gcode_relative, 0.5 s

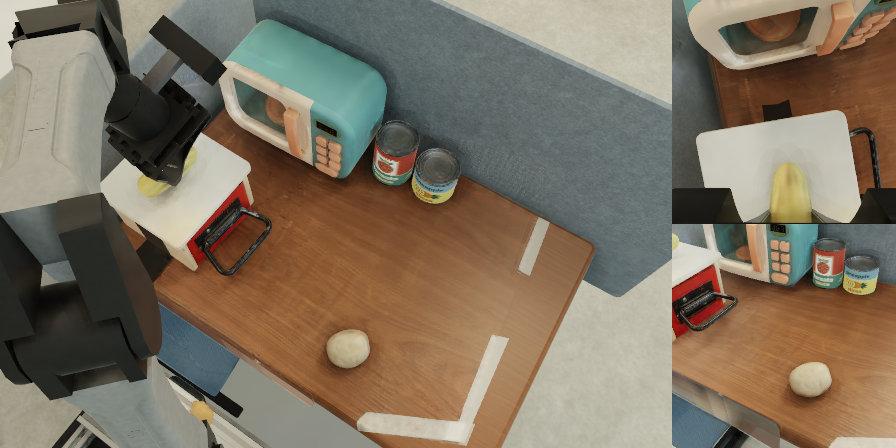R 274 249 129, 33 -10 -94, -21 -98 3, 30. Camera 67 -134 747, 38 23 -90, 53 -85 0

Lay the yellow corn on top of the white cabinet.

G91 G1 X0.2 Y-1.0 Z-1.5 A0.0 B-0.1 C-0.2 S0.0
